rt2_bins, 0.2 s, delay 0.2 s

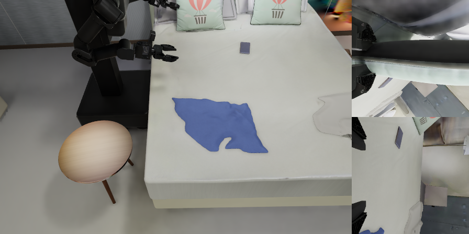R 378 -230 227, 96 15 -24, 16 -99 3, 82. L 382 570 144, 92 -29 -25, -3 -71 71, 21. Camera 400 -1508 1110, -3 65 -76, 100 0 -5

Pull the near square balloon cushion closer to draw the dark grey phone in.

0 128 128 128 128 128 128 0 134 121 136 139 128 126 255
